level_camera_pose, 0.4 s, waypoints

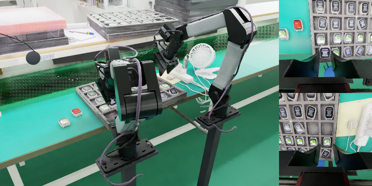R 128 476 1035, -34 84 42, 80 4 59, 46. L -116 490 781, -31 73 61, 83 -11 55, 39. Camera 584, 0 50 86, 100 0 0
R532619509466584542580504559046 L471622445469573561583489555039

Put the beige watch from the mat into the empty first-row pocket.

L471628442469580552582494558027
